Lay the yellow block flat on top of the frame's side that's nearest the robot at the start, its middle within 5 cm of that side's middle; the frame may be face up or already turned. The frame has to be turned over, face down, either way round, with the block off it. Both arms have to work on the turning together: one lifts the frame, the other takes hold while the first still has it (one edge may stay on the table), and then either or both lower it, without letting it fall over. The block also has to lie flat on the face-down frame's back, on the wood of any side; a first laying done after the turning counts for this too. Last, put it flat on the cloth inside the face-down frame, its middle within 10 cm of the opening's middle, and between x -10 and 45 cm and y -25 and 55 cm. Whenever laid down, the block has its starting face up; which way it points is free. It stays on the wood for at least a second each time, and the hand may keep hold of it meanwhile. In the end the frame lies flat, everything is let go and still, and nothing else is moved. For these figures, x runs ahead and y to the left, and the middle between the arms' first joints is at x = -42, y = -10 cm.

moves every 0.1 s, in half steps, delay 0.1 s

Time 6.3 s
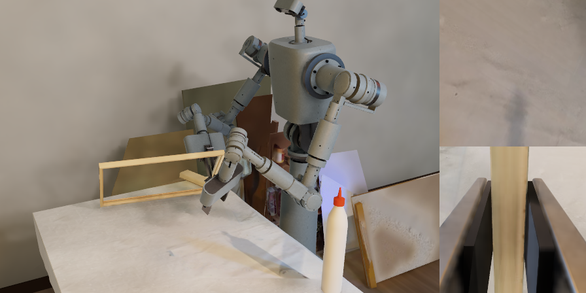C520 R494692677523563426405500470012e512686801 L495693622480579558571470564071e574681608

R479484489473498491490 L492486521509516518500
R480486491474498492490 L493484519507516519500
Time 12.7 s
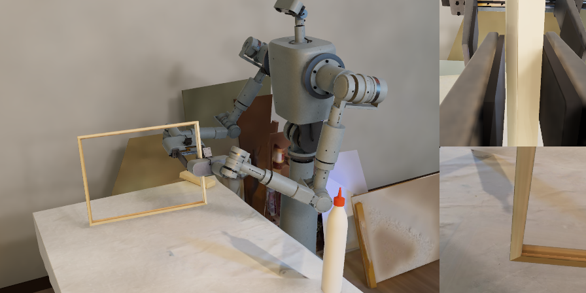C520 R478681688540518410409497459077e515688808 L482672671467526591594498534012e585688618

R492506526512496509500 L504522495468500489490
R494506525512496509500 L505524497469500491490
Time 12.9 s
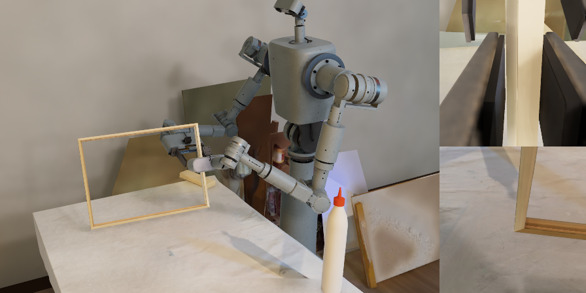C520 R477682691541524412410496457079e512687810 L483675671469538587594498534012e583687614

R495506526512496509500 L507524500471500492490
R495506526511496507500 L506524499473500491490
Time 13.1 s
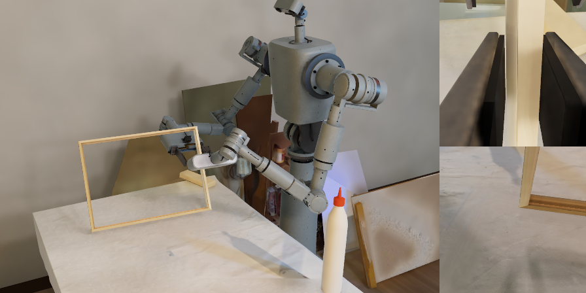C520 R477683693542529414411495455079e510686812 L483677670471549582594498535012e580685612

R495508526512494509500 L506524501476500491490
R495508526512494509500 L507524503477500493490
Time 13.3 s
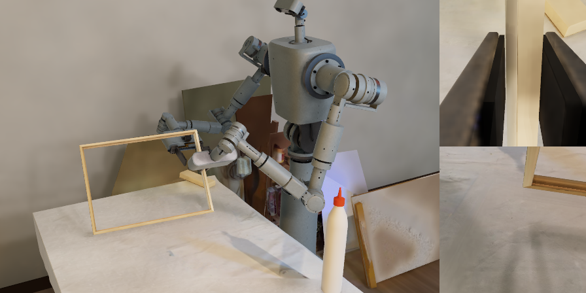C520 R477684697543535417412495452079e507684814 L484681670473559576594498535012e577684610

R495508526511496507500 L508526505479500492490
R496508528512496509500 L508524505480500494490
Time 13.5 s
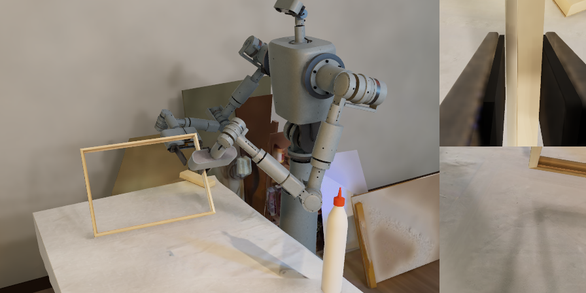C520 R476685699543539419413494451079e505684815 L484683670474565572594498535012e575683609

R497508525512494509500 L508524505482500494490
R497508525511494507500 L508526505482500494490
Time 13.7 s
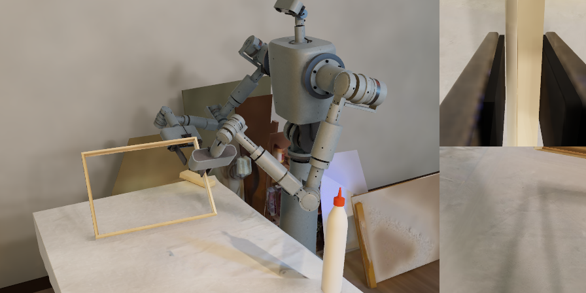C520 R476685702543544422414494449079e503683817 L485685670476571567594499535012e574682609

R495510526511496507500 L508526505481500493490
R497510525512496509500 L508524505482500494490
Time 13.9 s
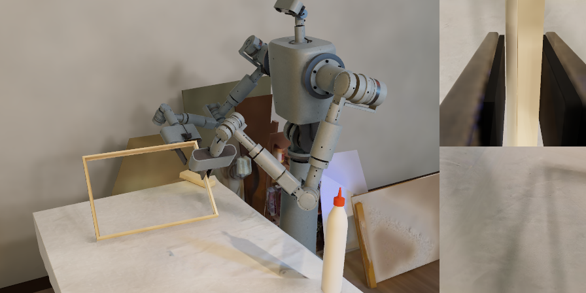C520 R476686705544549425415494447079e501681818 L486688670478576561593499536012e572681609

R498510527512494509500 L508526505484498493490
R498510527512494509500 L510528505484498493490
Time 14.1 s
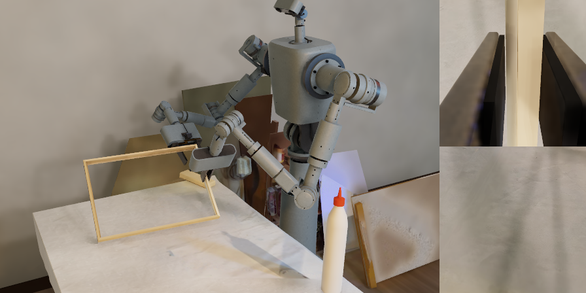C520 R476688708544554428417494445079e499680819 L486691670479580556593499536012e570680609

R499512524510496508500 L509526506485500495490
R499512524511496507500 L509526506485500495490
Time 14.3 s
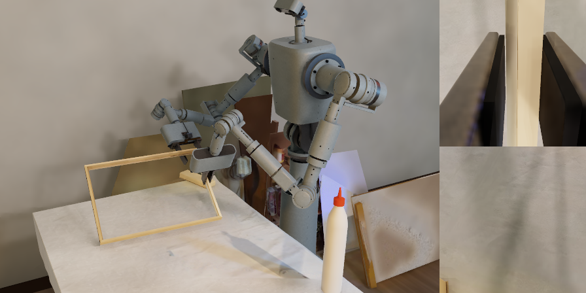C520 R476689711543559432418494443079e497679821 L487694671482585550593499537012e568680609

R499512524512496509500 L510526505485500495490
R499510524512494509500 L510526505485500495490
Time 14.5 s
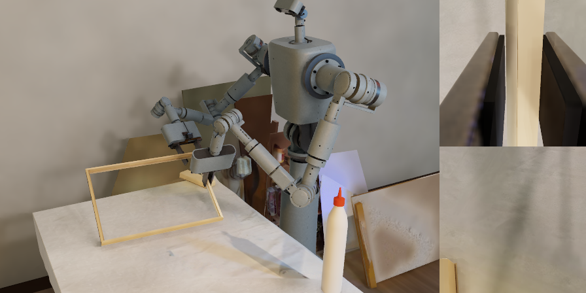C520 R476690713543562435419494441079e496678821 L488696671483587546593499537012e567679610

R500512526511494507500 L510526505485500495490
R499512524512496509500 L510526505487500494490
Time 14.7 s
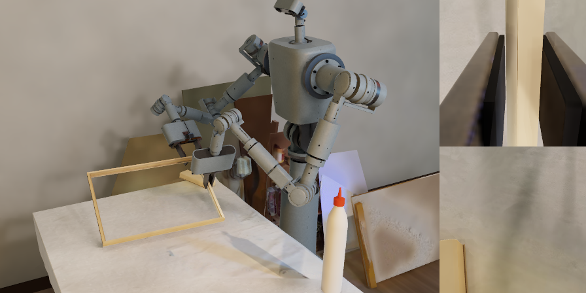C520 R476691716542567439421494439079e495677822 L489698671485590541593499537012e566679611

R499514524512496509500 L510528505487500494490
R500512523511494507500 L509528506487498494490e493500511
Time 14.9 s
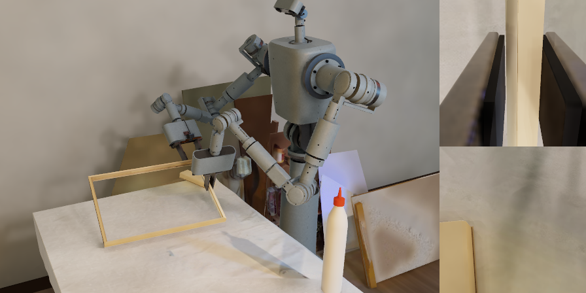C520 R476693719541571443422495438079e493676823 L490701671487592536593499537012e565678612

R500514523511494507500 L510528505487498494490e494500513
R499516524512496509500 L511528507488500496490
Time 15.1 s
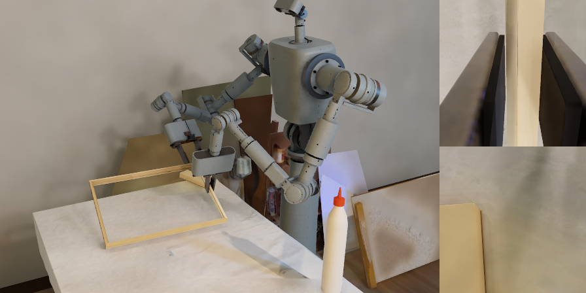C520 R476694721540574447424495436079e492675824 L490703671489594531592499538012e563678613

R500516523512496509500 L511528507488500496490
R500516523512494509500 L513528506487498494490
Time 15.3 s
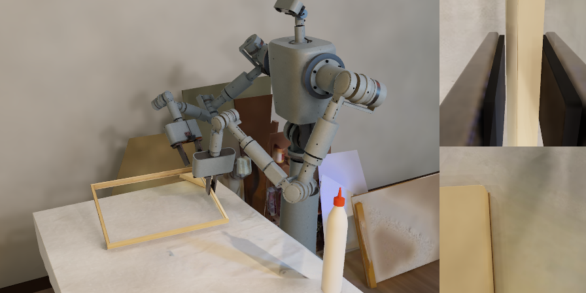C520 R476696724539578451425496434079e491675824 L492706672490596526592499538012e563678615

R499514522511494507500 L512528504487498494490
R501516521511496507500 L512528504488500496490
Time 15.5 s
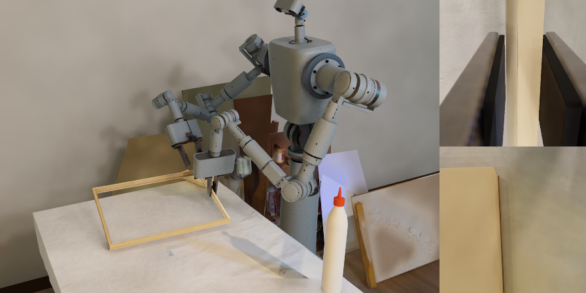C520 R476698726537582456426497432079e490674825 L493708672492597522592499539012e562678616

R502518522512496509500 L512528504488500496490
R501516521511494507500 L512528504488498496490
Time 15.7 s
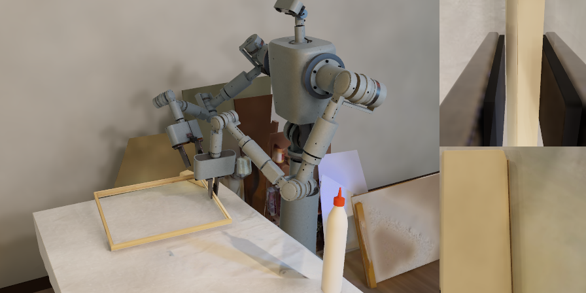C520 R476700729536585460428498431079e489673825 L494711673494598517592499539012e561678617

R500508512505496504500 L507518503492500498490
R499510510506498506500 L507516503493500497490
